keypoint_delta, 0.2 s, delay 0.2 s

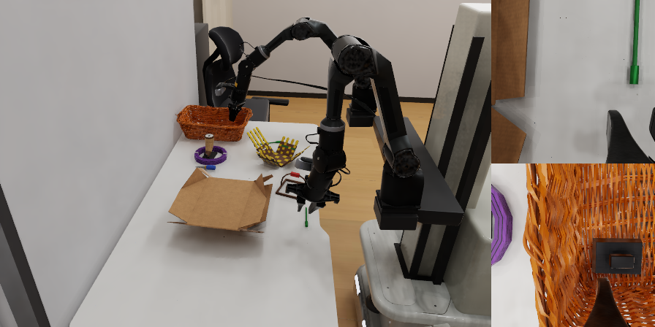R -51 653 1561, -26 97 4, 19 0 98, 47. L 168 668 932, -17 92 37, 98 20 -6, 25. Camera 758, 0 49 87, 100 0 0

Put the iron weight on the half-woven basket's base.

R489547501498500507498500498 L500500500496499500504501500
